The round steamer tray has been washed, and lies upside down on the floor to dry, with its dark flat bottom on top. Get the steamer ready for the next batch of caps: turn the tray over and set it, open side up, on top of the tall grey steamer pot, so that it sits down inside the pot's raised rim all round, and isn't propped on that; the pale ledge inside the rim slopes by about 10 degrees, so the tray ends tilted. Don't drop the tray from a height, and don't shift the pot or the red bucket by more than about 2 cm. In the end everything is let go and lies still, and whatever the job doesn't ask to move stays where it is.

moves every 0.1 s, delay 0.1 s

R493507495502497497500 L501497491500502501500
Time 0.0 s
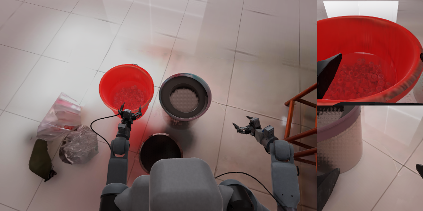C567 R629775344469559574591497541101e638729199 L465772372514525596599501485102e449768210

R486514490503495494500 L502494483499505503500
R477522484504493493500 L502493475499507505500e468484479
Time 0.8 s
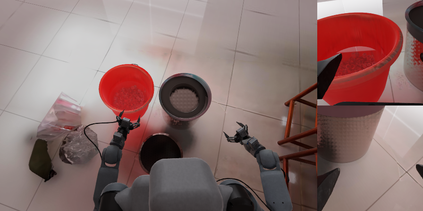C567 R615788335467557575580473555101e634727190 L467770355528530591594510468102e433757196

R474521482505490493492 L501506471497509505500
R477520482504492494494 L499507475497507505500
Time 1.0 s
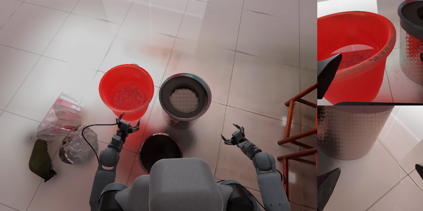C567 R611791333466556575574467558098e633727189 L467771349532532589592513462102e430753193

R478520483504492494491 L500510475497507504500
R475521482505490493492 L500514474497509504500
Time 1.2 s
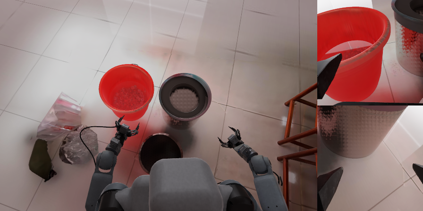C567 R606795330464555575569461561094e632726187 L467772344536535587589515457102e426749189

R479519484504491494494 L499514478496508504500
R480520483504491494491 L497519479496508504500
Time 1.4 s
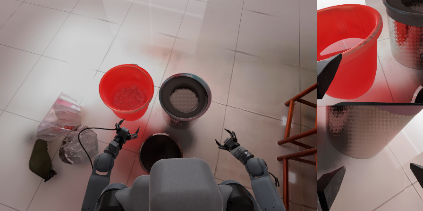C567 R601799327462554575562455564088e631726186 L467775339540538583586516451102e423745187

R478521482506490493492 L498522476495509504500
R481518484504492495494 L496522480495506503500
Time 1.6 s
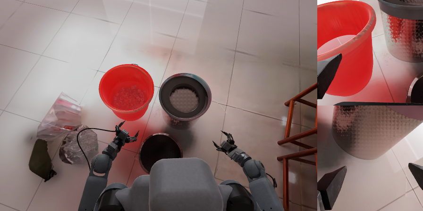C567 R597802324459553574555449566083e631726185 L467778335544541580582517446102e420742185

R482518484504492495491 L497522482496507503500
R480519484506489493493 L498528480495509504500
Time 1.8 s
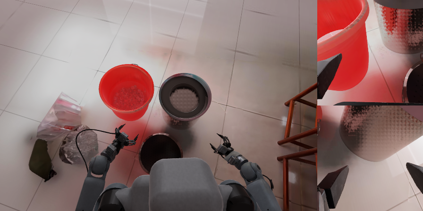C567 R593806321457553573548445568079e630726185 L467782331547544576579517441102e417739185

R483517486504492496495 L496524485496506504500
R485515488504492496491 L497525486496507503500
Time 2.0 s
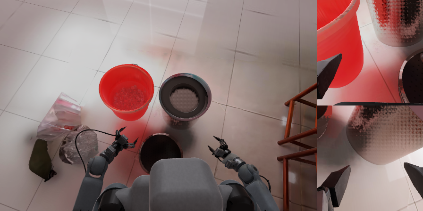C567 R589809318454552572540440569074e630726185 L466787327550548572575518436102e415736185

R482516486506489493492 L499530482494510503500
R486514488504491495494 L496526486495507503500
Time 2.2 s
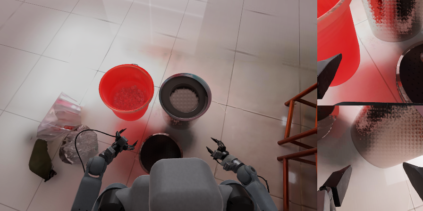C567 R586812315452551571533436569070e629727185 L466791324553550568571518431102e413735186

R486513489505491496492 L497526488496507504500
R484515489507488494493 L499531486495509504500
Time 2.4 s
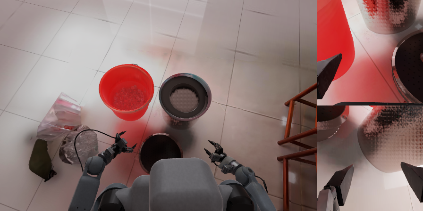C567 R583815313449551569526432569066e629728185 L465796322555554563567517427102e410733187

R487513490504492496495 L498524490495506503500
R489512491505492496492 L498525491495507503500
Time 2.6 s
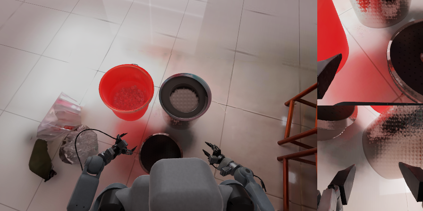C567 R580818311445550567517428568061e629729186 L465802319557557558562516423102e407733190

R486513489507488494493 L499530488495510504500
R490511491504492496495e511498511 L497524492496507503500
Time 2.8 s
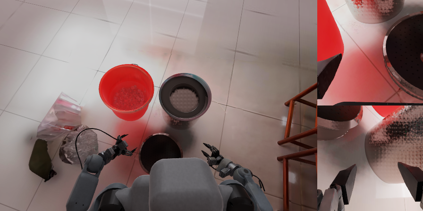C567 R577820309443549565509425565057e629729187 L465807317559560553557515419102e406732192

R491510493505491496492e514496515 L498523492496507503500
R488513490507487493493 L499528490495510504500
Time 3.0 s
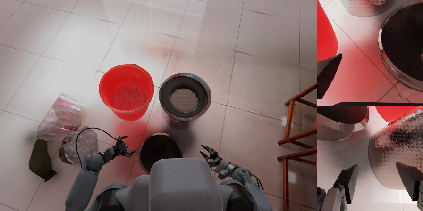C567 R575821307440549564503422563054e631730189 L465811315561563548552514416102e403732196

R486516488507486493490 L498533489494511505500
R488514490508486493493e513500520 L498532490494511505500
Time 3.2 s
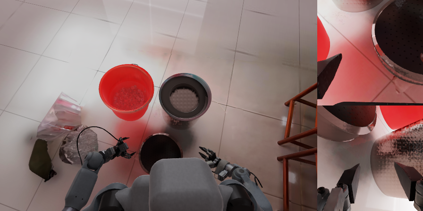C567 R573824305437549560493419558048e633730191 L465817313562567541545513412102e402733200

R490513491509485493490e517497524 L499529491494512505500
R491514491508485492493 L499527492495512506500
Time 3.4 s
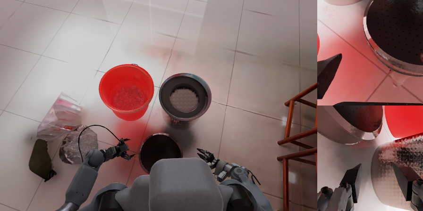C567 R570827303433549556482416552043e635730195 L464823311563571533537511408102e400734205

R491513492508486492491 L499524494495512506500
R492511494509486493494 L500523493495512505500
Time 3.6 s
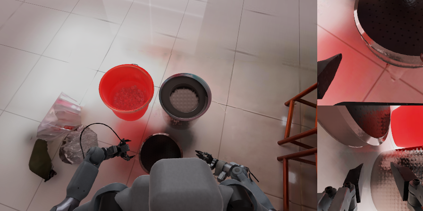C567 R568829301430550552472415544038e637730199 L464828309562574525529509405102e399736210

R496507497505492496500e512496519 L499513497497507503500
R498507498505492496500e513494520 L499512497497506503500
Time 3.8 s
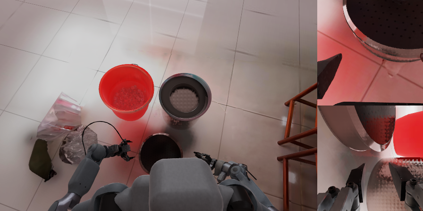C567 R566831300428550548465414537034e639730201 L464832308561577519521507403102e399737214

R496508495507489494500 L500514495497509504500
R497507497505492496500 L500511497498507503500
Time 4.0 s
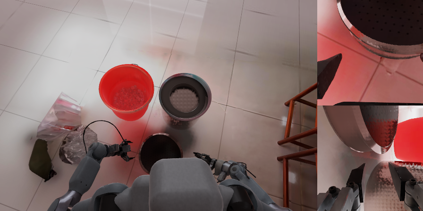C567 R566832300427551546459414531033e641729205 L464834307560579514516505401102e399738216

R498505498504492496500 L501508497498506503500
R498505498505492495500 L501509496498507504500
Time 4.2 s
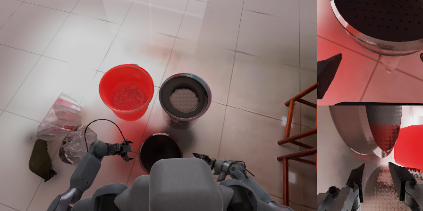C567 R565834299426551543455414525033e641730207 L464836306559580510511504401102e399739219

R498504499506492496500 L502508497498507503500
R498504499504494497500e505498511 L502506498498505502500
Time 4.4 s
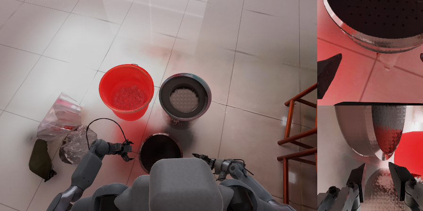C567 R565835299425552540451415519033e642730209 L464838305557582506506503400102e399740221

R500505500504494496500e506497512 L501506498498506502500
R499505498506492496500 L501506497498507503500
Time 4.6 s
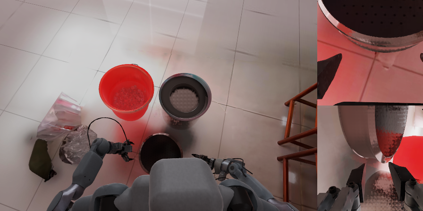C567 R564835298425553539448416514033e643730210 L464839305556583503502502400102e400741223

R498505498506491496500 L501507497498508504500
R500504500504495497500 L502504498499505502500
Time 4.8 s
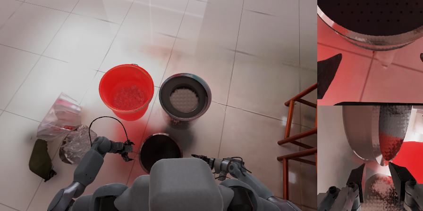C567 R564836298424554536445417507033e644730212 L464840304554584499496501400102e400741225

L502501500
hold
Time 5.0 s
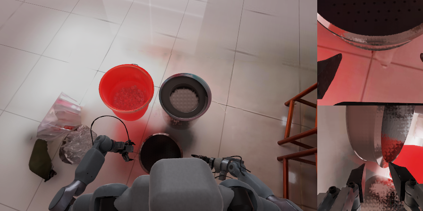C567 R564837298424554535443418504033e644730213 L464841304553585497494500400102e400742227

hold
hold
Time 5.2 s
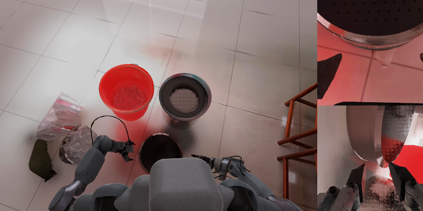C567 R564837298424554535443418504033e644730213 L464841304553585497494500400102e400742227

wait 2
R494513501500500502500 L500515501
R488527502500500504500 L499530501
R486534502499500505500 L498537500
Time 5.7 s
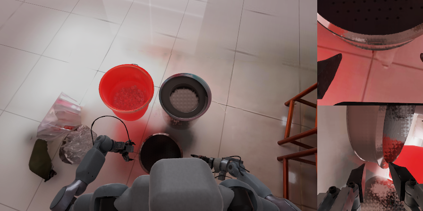C567 R562840298423553535445417503033e642733214 L465844304553585497493501400102e402744228

R488534501499500504500 L503536500
R488534502500501503500 L510535501
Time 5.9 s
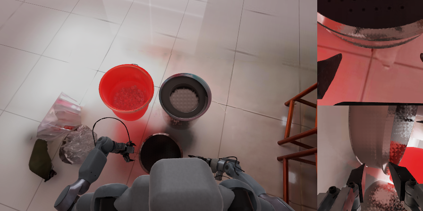C567 R559846299421550535448415503033e637740216 L465852304553585497493500400102e405747229

R489528500500501502500 L512529499
R489522500499501503500 L511523499
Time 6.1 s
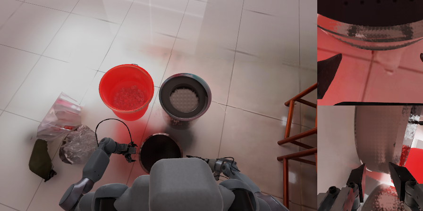C567 R556852299420548535450414503033e633745218 L468858304553585497493500400102e408750230

R488518502499500504500 L511521500
R489512501 L511514500
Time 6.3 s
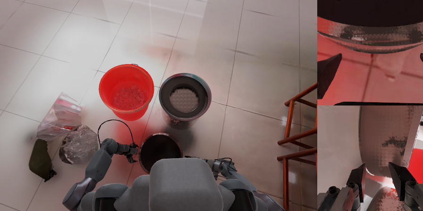C567 R554856299418546535452412503033e630749219 L470863304553585497493500400102e410753231

R492507501 L507507500
R493502500 L505502502
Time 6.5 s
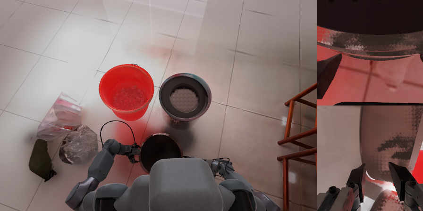C567 R552858299418545535453412503033e628751221 L472865303553585496493500400102e412754232

R492499500 L507501501
R492497501 L508500501
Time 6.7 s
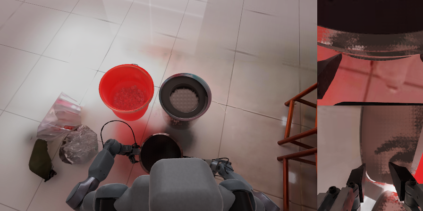C567 R551859299418545535453412504033e627752221 L472866303552585496494500400102e413754232

R490496500 L510499501
R488494499500500502507 L512498501
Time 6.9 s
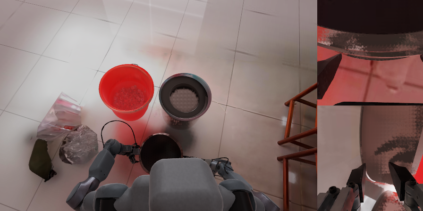C567 R551859300419546535452412504033e627752220 L472866303552586496494499400102e413755232

R486493498500500504507 L514497500
R485491498501500507521 L513497500
